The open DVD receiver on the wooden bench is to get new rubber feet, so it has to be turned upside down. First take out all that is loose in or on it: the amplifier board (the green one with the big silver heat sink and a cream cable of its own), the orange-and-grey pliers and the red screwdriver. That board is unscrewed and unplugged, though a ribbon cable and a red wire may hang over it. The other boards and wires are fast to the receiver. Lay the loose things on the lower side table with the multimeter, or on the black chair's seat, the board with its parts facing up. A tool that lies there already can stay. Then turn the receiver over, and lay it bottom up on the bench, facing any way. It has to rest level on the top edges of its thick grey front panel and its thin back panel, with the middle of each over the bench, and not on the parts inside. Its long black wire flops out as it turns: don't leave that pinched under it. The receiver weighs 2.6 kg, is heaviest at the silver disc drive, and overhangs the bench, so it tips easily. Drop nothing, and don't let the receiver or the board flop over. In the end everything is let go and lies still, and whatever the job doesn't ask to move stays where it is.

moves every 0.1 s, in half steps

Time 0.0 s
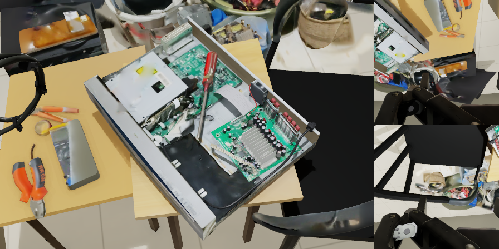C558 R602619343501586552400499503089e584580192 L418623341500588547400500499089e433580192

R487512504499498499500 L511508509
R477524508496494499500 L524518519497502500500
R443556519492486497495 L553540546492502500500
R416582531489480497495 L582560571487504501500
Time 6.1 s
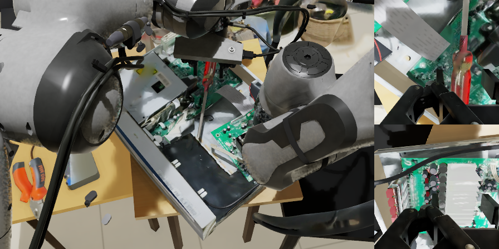C558 R531711367491599515415500447060e570563291 L505709413499600497401499515056e455590320

R496510510 L505510511506498497500
R497510508 L505510511506498497500
R497510508500500500460 L505510511506498497460
R498510507499500501460 L503512509504498499460
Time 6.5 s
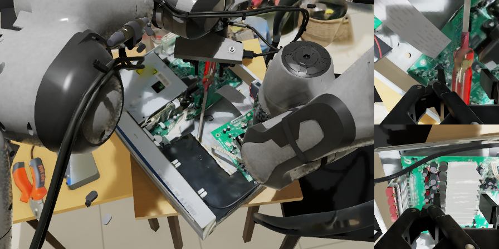C558 R530711368491599515415500447052e570563292 L506709414500600499401500515047e455591320

R497508506499500501460 L501510504503498500460
R499506504500500500460 L500506500503500500460
R503504503500500500462 L501502499500500500469
R503504503500500500462 L499500499500500500474
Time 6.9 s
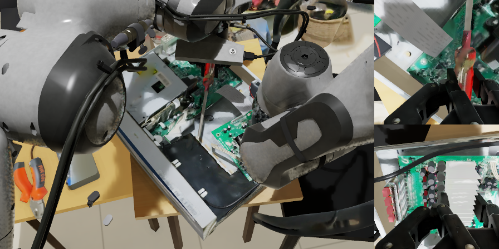C558 R530712368491599515415500447038e569563292 L506710414500600500401500515027e455591320

R503504503500500500462 L499500499500500500474
R503504503 L499500499500500500474
R503504503
R503504503
R503504503
R503504503
R503504503
R503504503
R503504503
R503504503
R503504503
R503504503
R503504503
R503504503
R500500503 L499488499
R497496500 L499476499
R486492491 L499442499
R473486484 L499410499
R455482474 L492378497499498501490
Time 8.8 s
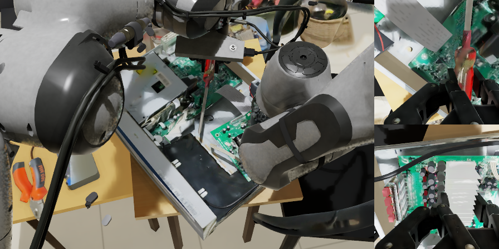C558 R529712367491599515415500447038e569563292 L506706416500600502401500515027e455589319

R441480465 L483358491496494501490
R441460462 L449374493494480500490
R451442464 L418398498493468498490
R478410471 L391438502493458498490
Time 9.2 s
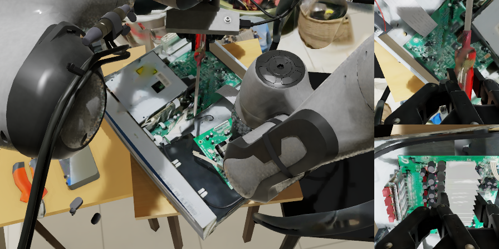C558 R519711363490598514415499447038e567562289 L499690418499600503400498505027e452582315

R502384476 L381466503492452497490
R530364471 L401482498493458496490
R549354459 L427484496493464496490
R558370450 L466482491494478494490
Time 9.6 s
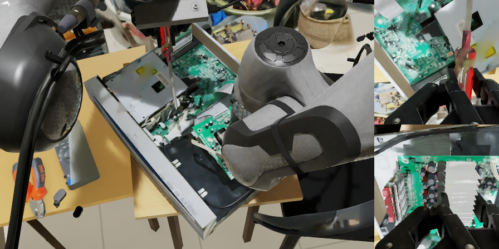C558 R521696363492598515415501448038e571557280 L481689420498600501401498484027e447579314

R559390446 L495478491496488496490
R545424451 L512478489497494494490
R530452460 L516478490497496494490
R519470468 L516478490497498494490
